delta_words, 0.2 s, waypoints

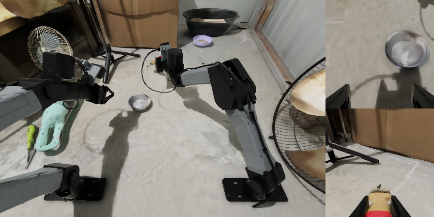R -28 387 686, -46 10 89, 89 -1 46, 23. L -241 372 401, 28 67 69, 92 1 -38, 62. Camera 545, -1 77 64, 100 1 0

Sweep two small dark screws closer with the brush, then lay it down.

R left 34 down 37 away 66 tipaway 9 tipleft 5 close 23 L right 0 tipaway 0 open 1
